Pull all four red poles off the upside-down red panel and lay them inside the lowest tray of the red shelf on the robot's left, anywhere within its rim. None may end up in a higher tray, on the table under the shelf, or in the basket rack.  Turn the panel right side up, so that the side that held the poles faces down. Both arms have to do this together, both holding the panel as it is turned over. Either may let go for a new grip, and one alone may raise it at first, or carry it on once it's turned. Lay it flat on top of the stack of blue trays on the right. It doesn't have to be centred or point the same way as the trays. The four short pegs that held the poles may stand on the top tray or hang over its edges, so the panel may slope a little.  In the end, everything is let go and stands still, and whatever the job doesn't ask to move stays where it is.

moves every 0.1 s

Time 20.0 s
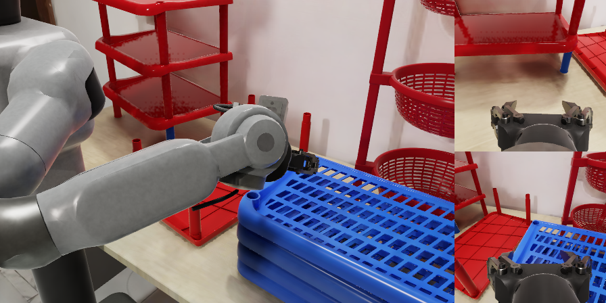C529 R527604426527555579594501467090e427571322 L381646553567561543554500416090e284598449

R500502508499498500476 L511500498501503499460
R500505517498495500476 L522501495501505497460
R500509530497492499484e534477496 L538501491502509496460
R501511538497490499500e545471497 L548502488503511495460e492507533
R497518547495486501500 L560502485504513494460e494510542
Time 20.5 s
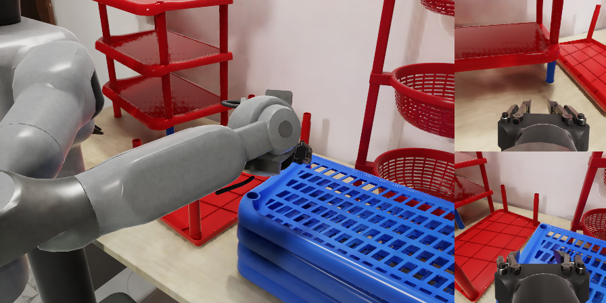C529 R528607439519558579597498478067e441565322 L398645549576554536542501409025e284602459

R498519554495485500500 L565504481504515495467
R499517560495484499500 L568503481505515495484
R498517561496484499500e576482525 L568502482506514496500
R499517561496485500500e573482532 L567503481506513497500
R497520559496486501500 L567502480506513497500
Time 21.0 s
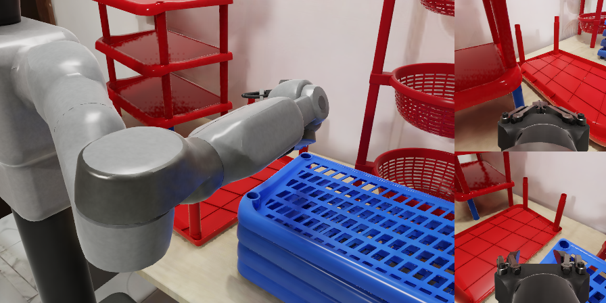C529 R529615467500564577600497503067e475558333 L432647540587545521518509402000e292616482

R498518561497487500500 L567503480506512498500e535527548
R497518561497488501500 L567504481507512499500e542526546
R496518561498488501500 L567505480508512499500
R497518561499489501500 L567505480507511499500
R497519560499491501500 L567507480506511500500
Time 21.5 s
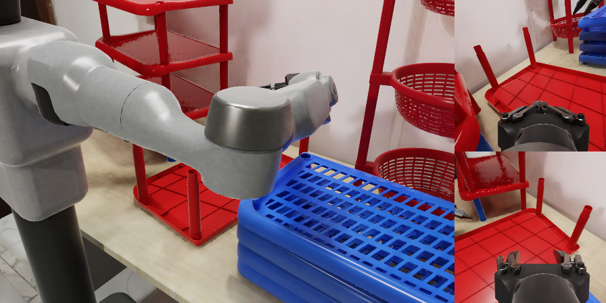C529 R529624497485566574598498521067e502556357 L466648530591541508499522403000e315629502

R497520560500491502500 L567509481507511500500
R496520560502492502500 L563515482507509501500
R498521559503493502500 L559520482506508501500
R496522558504494503500 L543530487504505501500
R497522559505495503500 L528539492502503502500
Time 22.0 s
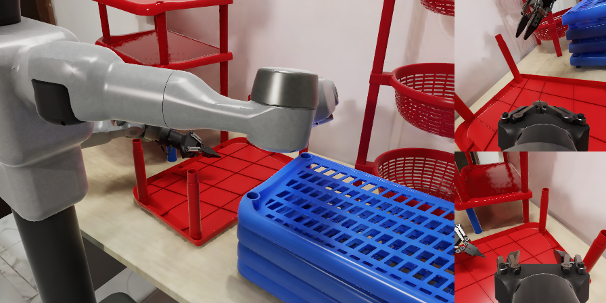C529 R529632526474560576595500533067e516558385 L494657522591541500486532406000e340635509

R496522559506496504500 L512541496
R496522559507496504500 L504535499
R495522558507497503500 L499528500
R494522558506497504500 L499521498
R491519554505497504500 L500513499
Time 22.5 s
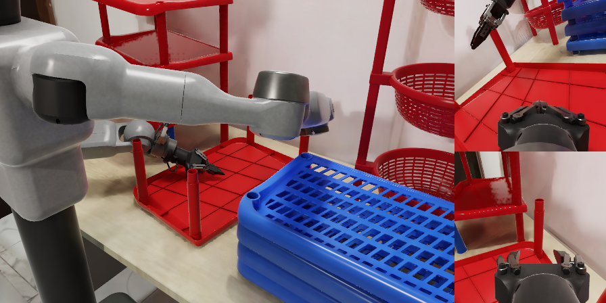C529 R528641555466548581592501538067e518568413 L496671522591542500485532407000e343636507

R492517550505498502500 L500509499
R491513541504499502500 L500507499
R491511534502499502500 L500507498
R492507525 L500507498
R493504520 L500507498
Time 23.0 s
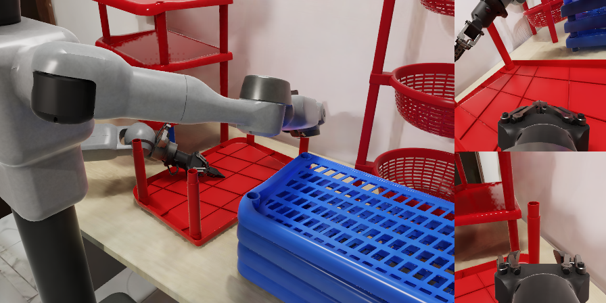C529 R525646572463543583592502540067e513576432 L497673522591542500485533407000e343636507

R495501511 L499506499
R497500504 L498506499
L498505499
L498505499
L498506499
L498506499
L498505499
L498505499
L498506499
L498506499
L498505499
L498505499
L498506499
L498506499
L498505499
L498505499
L498506499
L498506499
L498505499
L498505499
L498506499
L498506499
L498505499
L498505499
L498506499
R496502508 L498506499
R491504517 L498507499
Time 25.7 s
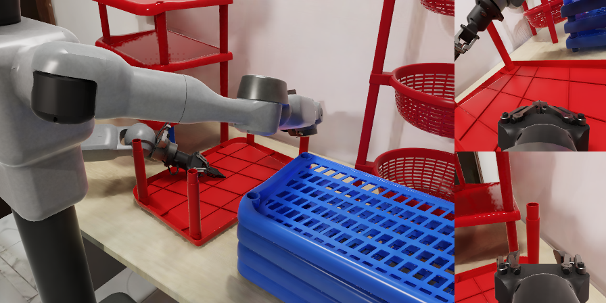C529 R524647575464543583592502539067e511577436 L497673522591541500485533407000e343636507

R485505525 L498508499
R483506528 L498509499
R486505524 L498510499
R488504518 L497510499
R494502509500500500460 L497510499
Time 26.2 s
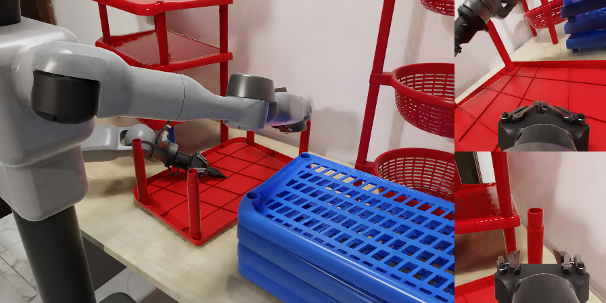C529 R519649586463542583592501540061e507580445 L497673522591540500485533407000e343636507

R497502503500500500460 L496510499e498498504
R499501501500500500460 L496510499e498498504
R498501500500500500464 L496510499
R499500501500500500472 L496510499
R499500501500500500472 L496510499
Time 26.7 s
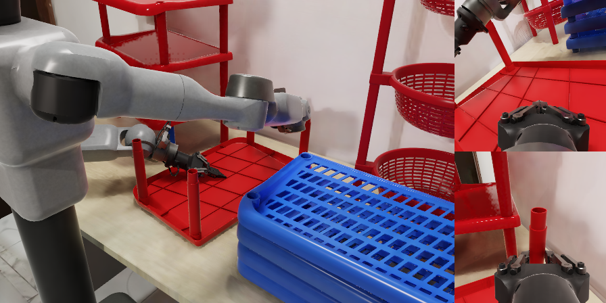C529 R518649586464542583592501539029e507579445 L498673522592540500485533407000e343636508

R499500501500500500472 L496510499
R499490501 L496510499
R499480501 L496510499
R493463498503497497490 L496510499
R488454497505495494490 L496510499
R474459490511490487490 L496510499
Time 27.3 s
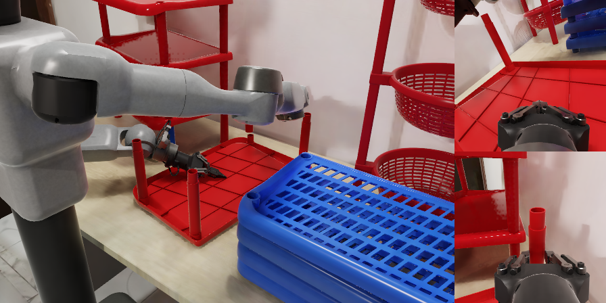C529 R514635586463540584590492544029e511573439 L498673522592540500485533407000e343636508

R464466485515486481490 L496509499
R458476480515485480490 L496509499
R460476481516485480490 L496509499
R460478481516485480490 L496510500
R461479483516486480490 L496509499e498498506
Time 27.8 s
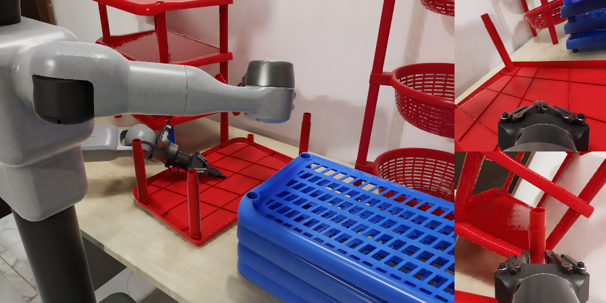C529 R494622578454530583564446555029e516567427 L498673522592540500485533407000e343636508

R461481484516485480490 L496509499e498497506
R462482486516485480490 L496510499
R466485490516486479490 L496509500
R466486492516487479490 L496509500
R469490497516487479490e499504501 L496509499
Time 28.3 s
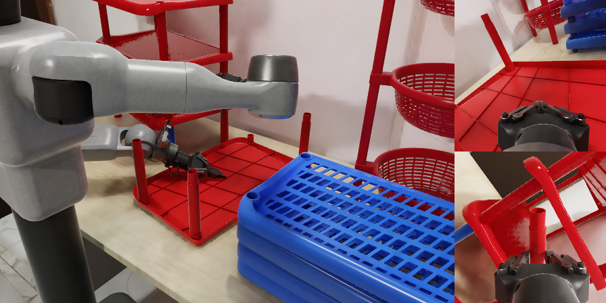C529 R476613572444526578522413545029e517564425 L498673522592540500485533407000e343635509

R472494500516487479490e498507506 L496509499
R479502511516489479490 L496509500
R483509518516490479490 L496509500
R491519530516492478490 L496510499
R497527538515493478490 L496510499
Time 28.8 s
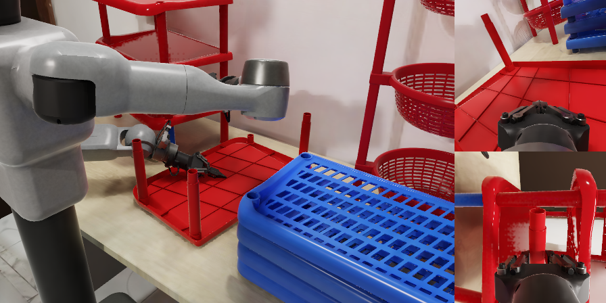C529 R469617581440527576477404516029e514568434 L498673522592540500485533407000e343635509

R492529548509499477490 L496509500
R484528554505505477490 L496509500
R468518549499509484490 L496509499
R463515544493513489490e480492539 L496509499
R463512536495508494490e477496538 L496509500
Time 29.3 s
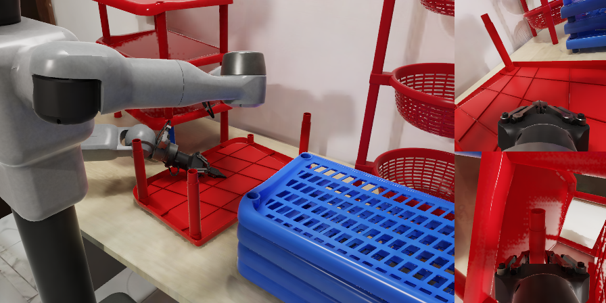C529 R462630605464543583452415523029e505570453 L498673522592540500485533407000e343635509

R467513533497502497490 L496509500
R484517525498502498490 L496509499
R489513519 L496509499
R494508510 L496509500e498498505
R497503503 L496509500e498498505
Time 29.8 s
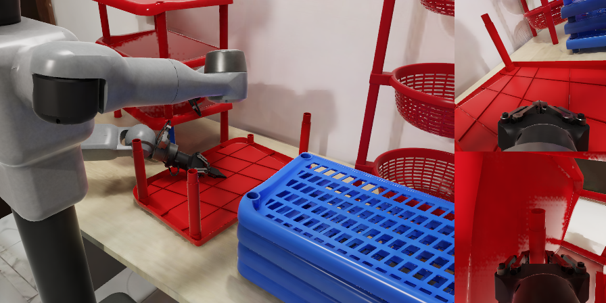C529 R455635614466545583451417526029e497572464 L498673522592540500485533407000e343635510

L496510499
L496510499
L496509500
L496509500
L496509499
L496509499
L496509500
R500500501500500500514 L496509499
R500500501500500500512 L496509499
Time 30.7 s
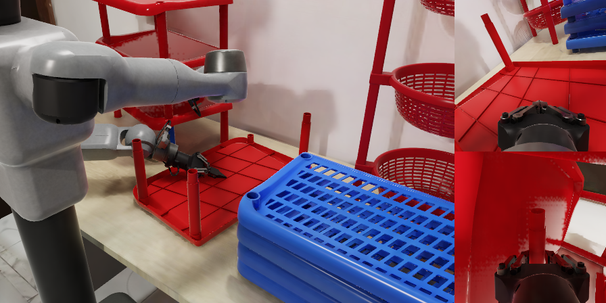C529 R455635614466546582450417525034e497572464 L498673522592540500485533407000e343635510

R500500500500500500509 L496509500
L496509500
L496509499
L496509499
L496509500
